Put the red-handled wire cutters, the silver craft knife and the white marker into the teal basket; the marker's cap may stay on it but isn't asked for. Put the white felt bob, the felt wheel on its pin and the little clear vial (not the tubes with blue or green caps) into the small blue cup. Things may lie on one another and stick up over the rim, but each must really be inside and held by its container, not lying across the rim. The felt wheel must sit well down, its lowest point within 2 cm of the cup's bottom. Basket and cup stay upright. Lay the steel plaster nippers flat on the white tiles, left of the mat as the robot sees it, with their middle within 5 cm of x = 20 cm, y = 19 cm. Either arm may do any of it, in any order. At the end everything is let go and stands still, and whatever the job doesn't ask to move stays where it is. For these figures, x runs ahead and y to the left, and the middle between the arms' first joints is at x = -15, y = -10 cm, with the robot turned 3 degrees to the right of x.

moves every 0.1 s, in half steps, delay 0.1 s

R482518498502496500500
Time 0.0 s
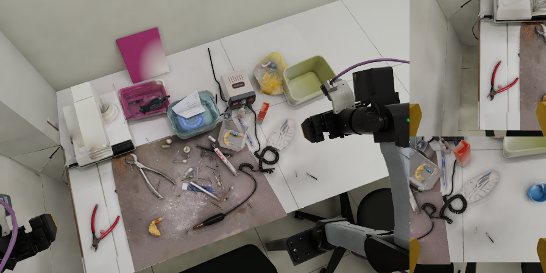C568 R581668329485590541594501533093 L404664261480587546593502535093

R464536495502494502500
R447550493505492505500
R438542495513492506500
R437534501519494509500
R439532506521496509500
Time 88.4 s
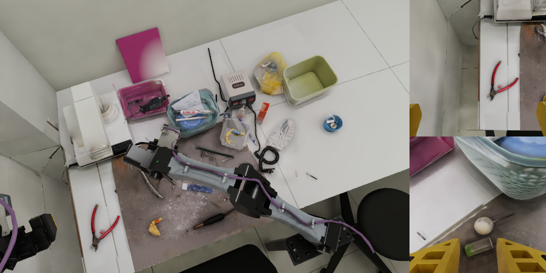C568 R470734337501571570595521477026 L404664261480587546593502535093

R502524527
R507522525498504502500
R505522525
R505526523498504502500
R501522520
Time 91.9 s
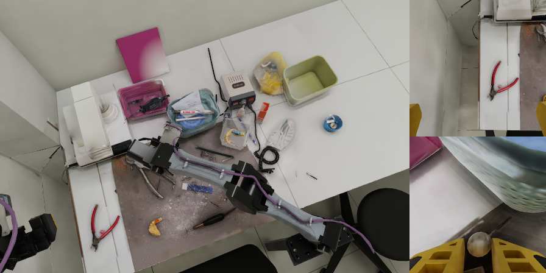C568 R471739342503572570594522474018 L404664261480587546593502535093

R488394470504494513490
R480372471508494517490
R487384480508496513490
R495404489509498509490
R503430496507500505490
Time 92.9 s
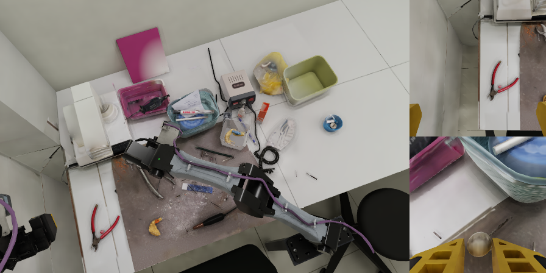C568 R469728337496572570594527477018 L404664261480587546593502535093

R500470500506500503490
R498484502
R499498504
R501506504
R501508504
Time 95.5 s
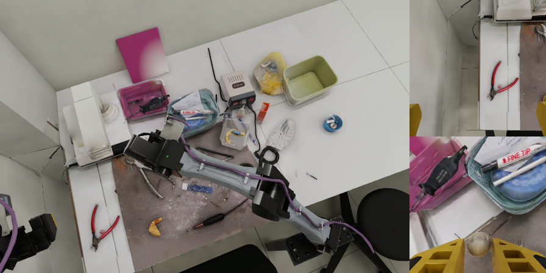C568 R474709336492568573592534478018 L404664261480587546593502535093

R575444528497508522490
R571450526495506524490
R566450519494504525490
R564446517496502526490
R562444517496502526490
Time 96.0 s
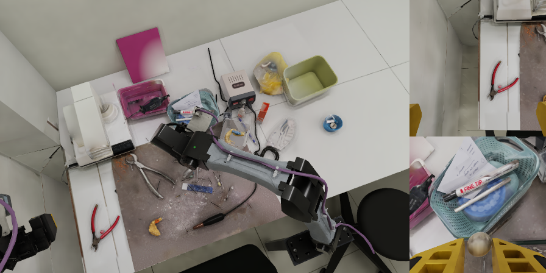C568 R494706339497571571589533470018 L404664261480587546593502535093

R562448519496502526490
R564452519495502524490
R566456517495500522490
R567458515495500522490
R567460515497500522490
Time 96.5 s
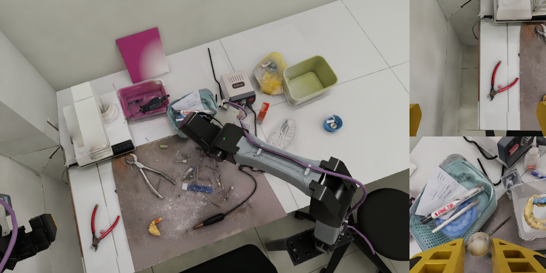C568 R511703342499573568586535463018 L404664261480587546593502535093

R565460515497500522490
R565462515497500522490
R565464515497498520490
R565466515497498520490
R563468515497498520490
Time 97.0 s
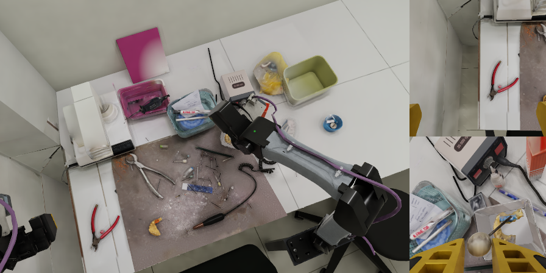C568 R529702345501577564583536456018 L404664261480587546593502535093

R563468515499498520490
R563470515499498520490
R563470513500496518490
R563470515502496518490
R563472515502496518490
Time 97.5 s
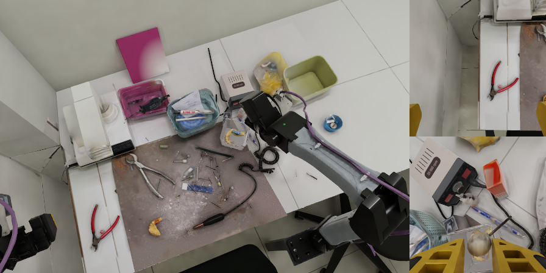C568 R547701347503580560579535449018 L404664261480587546593502535093

R563476515502496518490
R562478517502496518490
R560480516502496516490
R558482516504494517490
R558484516504494517490
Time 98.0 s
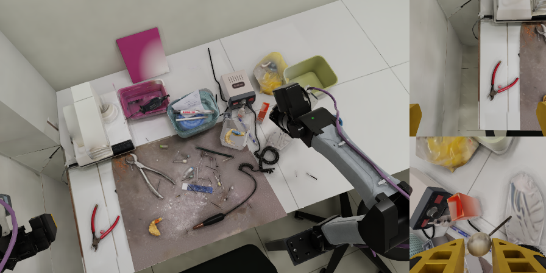C568 R564702350505583555574534443018 L404664261480587546593502535093

R558488516504494517490
R558488520506494517490
R556492520506494515490
R556494522508494515490
R555496526510494516490
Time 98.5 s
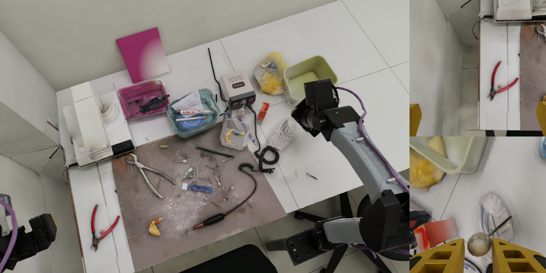C568 R582706351506587550570532436018 L404664261480587546593502535093

R555502528510494514490
R554508530508494513490
R554514530509494511490
R554524532507494511490
R556530532505494511490
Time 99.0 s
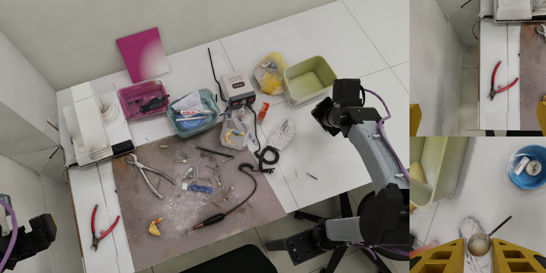C568 R598709353507588548566532432018 L404664261480587546593502535093

R530518530507492511490
R528512530509492511490
R524506532511492510490
R532506533513494510490
R522500533513494508490
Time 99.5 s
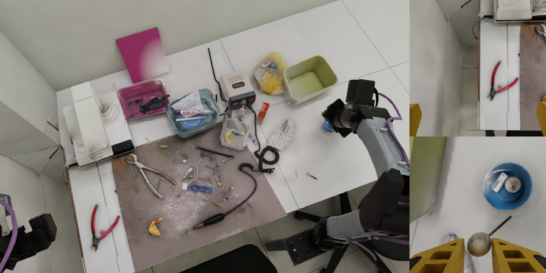C568 R608715353506590543563530429018 L404664261480587546593502535093

R513496534513494508490
R509494534513494508490
R513494534513494510490
R515490534515496508490
R513486536515494508490
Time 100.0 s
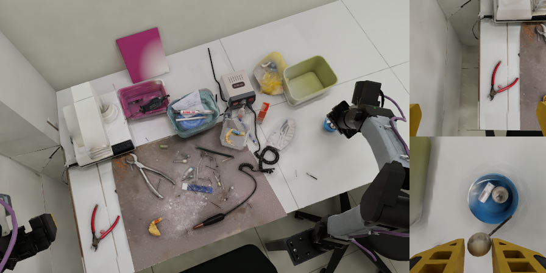C568 R613719353506591541562529427018 L404664261480587546593502535093

R511482540517494506490
R511482540517494506490
R511482540517494506490
R507478539517494506490
R503476539517494506490
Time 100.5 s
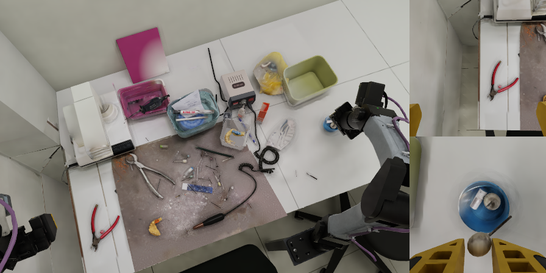C568 R616721353506591540561528426018 L404664261480587546593502535093

R499474538519494507490
R497472538519494507490
R497474538519494507490
R497476534515494506490
R497484524511496506490
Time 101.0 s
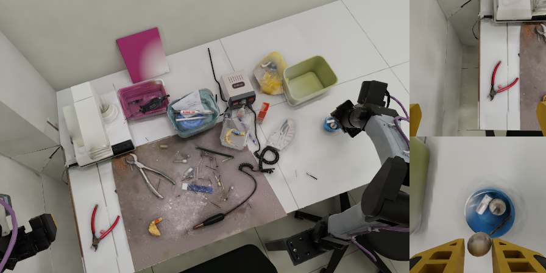C568 R616720356505590544562532428018 L404664261480587546593502535093

R496494512506498503490
hold
R498504498
R499504496
R499504496
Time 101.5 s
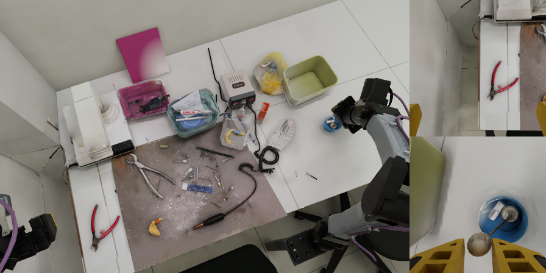C568 R616718359502588548562536431018 L404664261480587546593502535093

R499504496
R499504496
R501504496
R501504496
R499504496
R499504496
R499504496
R501504496
R501504496
R501504496
R501504496
R499504496
R499504496
R500524502492500503490
R501540506487500504490
R501538508487498504490
R502526512492498503490
R504508517498498502490
R503504519498498500490
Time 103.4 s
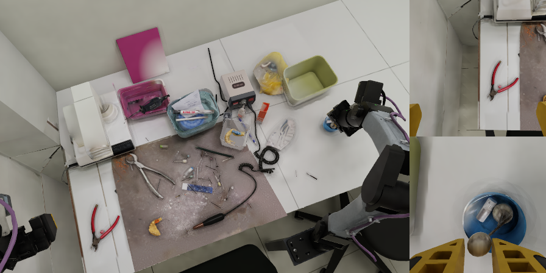C568 R616727358500592540561531428018 L404664261480587546593502535093

R502508516
R502500514
R504498515500498500490
R504496515
R504502517500498500490
